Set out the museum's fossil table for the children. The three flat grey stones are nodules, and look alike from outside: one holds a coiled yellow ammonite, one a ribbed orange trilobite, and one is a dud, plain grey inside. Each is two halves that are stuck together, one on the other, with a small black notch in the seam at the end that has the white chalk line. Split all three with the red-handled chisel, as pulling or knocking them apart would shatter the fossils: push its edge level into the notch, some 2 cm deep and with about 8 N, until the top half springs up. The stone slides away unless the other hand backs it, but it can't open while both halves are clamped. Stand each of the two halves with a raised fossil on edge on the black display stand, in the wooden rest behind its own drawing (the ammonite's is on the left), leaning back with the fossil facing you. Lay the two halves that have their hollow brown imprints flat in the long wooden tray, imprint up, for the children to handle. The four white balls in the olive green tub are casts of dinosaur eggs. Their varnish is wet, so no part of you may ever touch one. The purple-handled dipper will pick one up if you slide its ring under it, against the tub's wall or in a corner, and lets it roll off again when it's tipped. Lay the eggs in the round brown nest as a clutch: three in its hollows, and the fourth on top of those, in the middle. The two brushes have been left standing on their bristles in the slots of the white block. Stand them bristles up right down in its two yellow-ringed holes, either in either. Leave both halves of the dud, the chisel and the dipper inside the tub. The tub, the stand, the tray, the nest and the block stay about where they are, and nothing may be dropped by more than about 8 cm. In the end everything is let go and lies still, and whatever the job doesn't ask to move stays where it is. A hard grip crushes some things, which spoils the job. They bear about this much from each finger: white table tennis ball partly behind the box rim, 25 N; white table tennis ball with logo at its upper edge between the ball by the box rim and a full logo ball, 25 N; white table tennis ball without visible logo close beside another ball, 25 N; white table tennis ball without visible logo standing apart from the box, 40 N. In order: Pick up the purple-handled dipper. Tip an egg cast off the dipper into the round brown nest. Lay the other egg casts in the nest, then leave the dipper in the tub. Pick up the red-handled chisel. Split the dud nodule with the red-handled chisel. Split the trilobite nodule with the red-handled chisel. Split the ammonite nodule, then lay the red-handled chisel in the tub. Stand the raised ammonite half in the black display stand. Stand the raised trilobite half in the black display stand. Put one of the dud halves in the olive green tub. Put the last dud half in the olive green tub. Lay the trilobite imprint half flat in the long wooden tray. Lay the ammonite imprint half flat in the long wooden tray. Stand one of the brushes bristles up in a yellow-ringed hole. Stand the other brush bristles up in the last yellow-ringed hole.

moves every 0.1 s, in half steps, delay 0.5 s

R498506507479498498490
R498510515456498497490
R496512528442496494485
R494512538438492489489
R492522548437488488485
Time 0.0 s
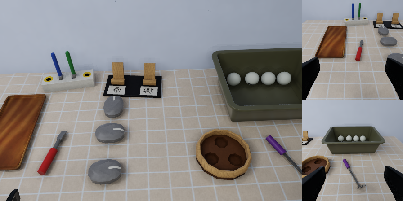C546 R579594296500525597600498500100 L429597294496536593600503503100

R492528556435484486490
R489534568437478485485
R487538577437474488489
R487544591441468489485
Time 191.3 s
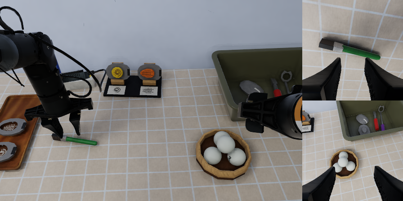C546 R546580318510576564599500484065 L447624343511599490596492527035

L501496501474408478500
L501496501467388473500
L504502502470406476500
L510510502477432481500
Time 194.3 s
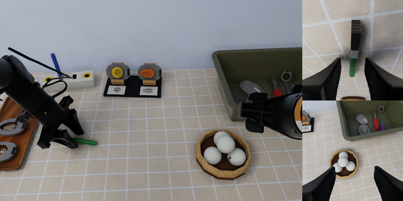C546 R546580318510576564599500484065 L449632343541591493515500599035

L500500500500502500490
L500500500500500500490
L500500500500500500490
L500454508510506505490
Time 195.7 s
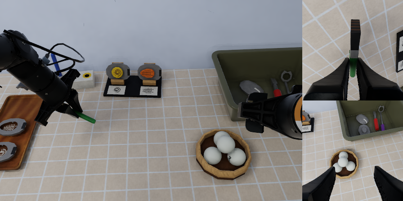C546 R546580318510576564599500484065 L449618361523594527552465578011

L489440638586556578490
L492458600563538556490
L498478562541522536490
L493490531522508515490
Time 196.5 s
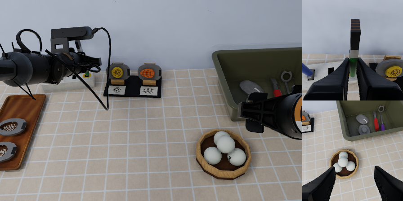C546 R546580318510576564599500484065 L447611399507551586600497494011

L491480508506498500490
L491480508507498499490
L491480508507498499490
L491482508507498499490
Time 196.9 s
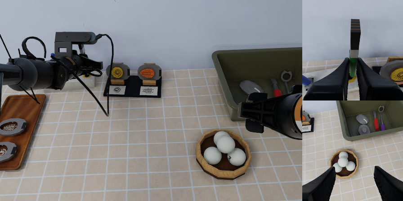C546 R546580318510576564599500484065 L447612401507548587600499493011

L495484507
L497488506
L500492503
L499494501
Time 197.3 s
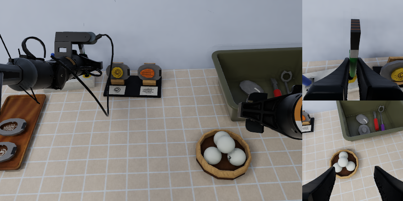C546 R546580318510576564599500484065 L447611401507548588600499493011

hold
hold
hold
hold
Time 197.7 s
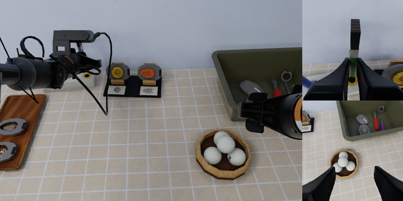C546 R546580318510576564599500484065 L446610402506546589600499493011

L503502494
L503508489503502500490
L505510487
L506514486
L505510490
L506508492
L505506493
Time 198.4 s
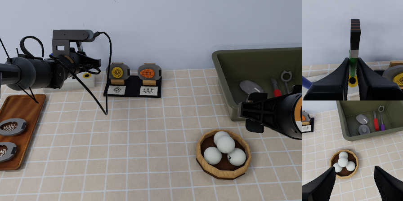C546 R546580318510576564599500484065 L446610402506545589600499493011

L505506493
L505506493
L505506493
L506506495
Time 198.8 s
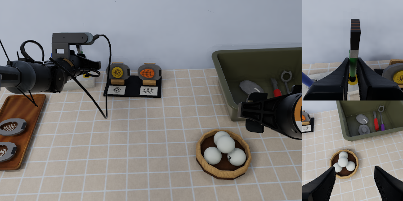C546 R546580318510576564599500484065 L446611401506544590600499494011

L504504496
L504502499
hold
hold
L503518500
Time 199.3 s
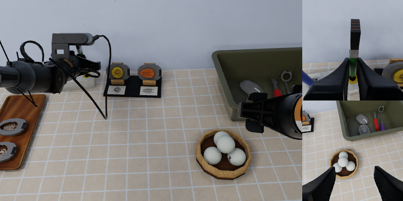C546 R546580318510576564599500484065 L446611400506545589600499493011

L503536500
L503546500
L504556499
L503548497
L501538499
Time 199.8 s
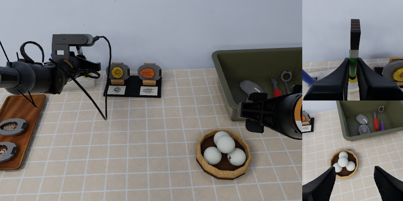C546 R546580318510576564599500484065 L446611400507544589600499493011

L501526499
L501520499
L501518499
L501518499
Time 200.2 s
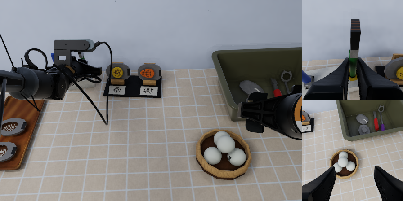C546 R546580318510576564599500484065 L446616400507544590600499493011

L501518499
L501514499
L501508499
L501504499
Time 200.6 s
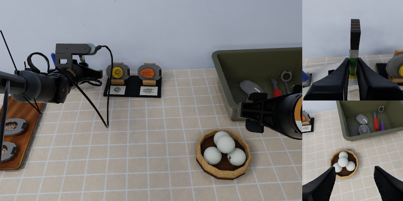C546 R546580318510576564599500484065 L446617400507543590600499493011

hold
hold
L500502500499500501526
L500502500499500501526
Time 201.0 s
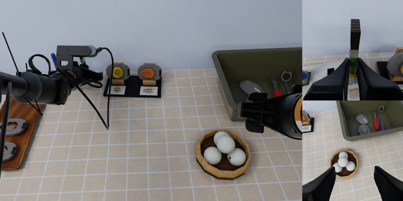C546 R546580318510576564599500484065 L446619400507544589600499493011

L500502500499500501519
hold
hold
hold
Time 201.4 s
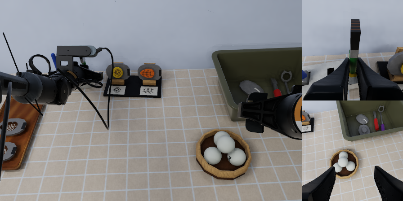C546 R546580318510576564599500484065 L446619400507544589600499493017

hold
L495484472
L494468440
L494464437
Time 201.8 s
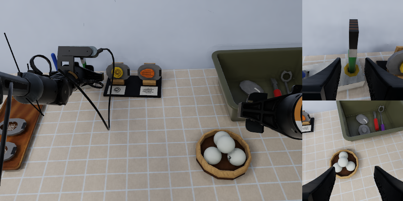C546 R546580318510576564599500484065 L447620400507545589600500493035

L496460455507500499500
L452462463518484499500
L407462458528470498500
L396468471531466501500
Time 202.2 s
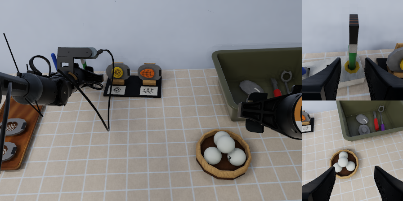C546 R546580318510576564599500484065 L446620395506547588600500493035

L399470485528468501500
L436478507520480501500
L465490518511490503500
L485498519506496503500
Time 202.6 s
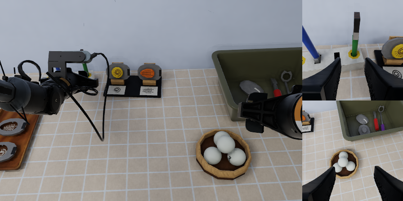C546 R546580318510576564599500484065 L442616387502543591600500498035

L489496518
L491494511
L491494505
L491496502
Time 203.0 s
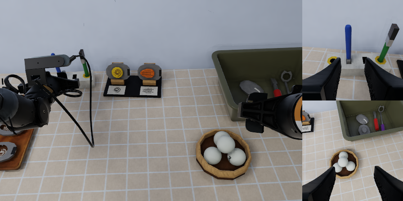C546 R546580318510576564599500484065 L430613387489533594599500512035

L491496502
L491496502
L491494502
L494494503
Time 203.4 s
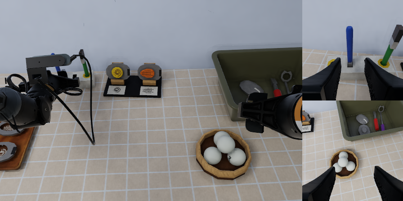C546 R546580318510576564599500484065 L429613389489532594599501512035

L497494503
L499496501
hold
hold
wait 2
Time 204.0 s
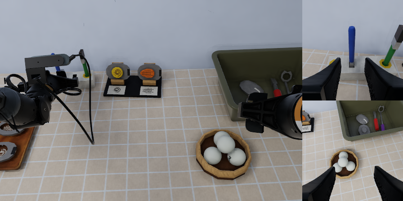C546 R546580318510576564599500484065 L429613389488531594599501512035

L498506521
L494512544
L492514548
L493518542
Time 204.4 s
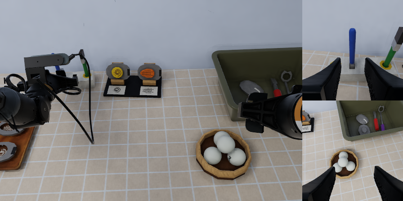C546 R546580318510576564599500484065 L428613389488530594599501513035

L496518528
L499514520494500500500
L502510509
L503508503
L503506500497500500464
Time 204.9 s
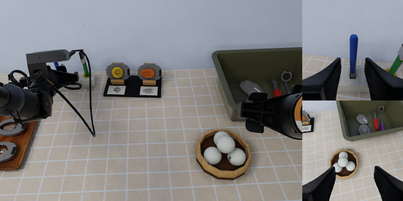C546 R546580318510576564599500484065 L427614396487529595599500514035

L504506499497500500464
L504506499497500500479
L504506499497502500490
L504506499497502500490
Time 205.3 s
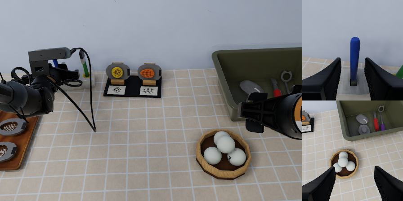C546 R546580318510576564599500484065 L426615399487529595599500514035

L504504499497502500490
L504480502
L501454504
L501426501
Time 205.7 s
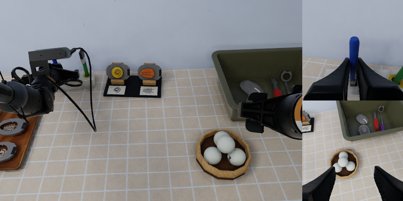C546 R546580318510576564599500484065 L426615399487529595599500514011

L499396499
L504406480495506507490
L509428462487512515490
L524482432462530538490
L535528405441548557490
